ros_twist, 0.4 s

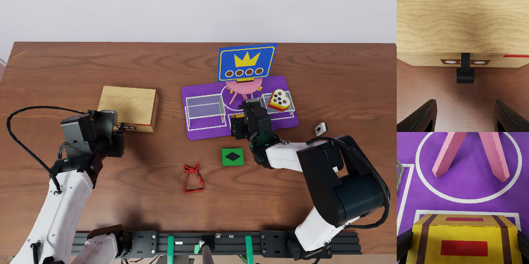R 407 -129 25, 74 13 -66, 16 -99 -2, 72. L 309 285 114, 60 -4 -80, -8 -100 0, 45. Camera 67 36 793, 35 -1 -94, 0 -100 1

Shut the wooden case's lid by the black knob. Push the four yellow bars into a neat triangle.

right_twist: {linear: {x: 0.000, y: -0.001, z: 0.000}, angular: {x: 0.00, y: 0.00, z: 0.00}}
right_gripper: {position: 0.031}
left_twist: {linear: {x: 0.000, y: 0.000, z: 0.000}, angular: {x: 0.00, y: 0.00, z: 0.00}}
left_gripper: {position: 0.046}
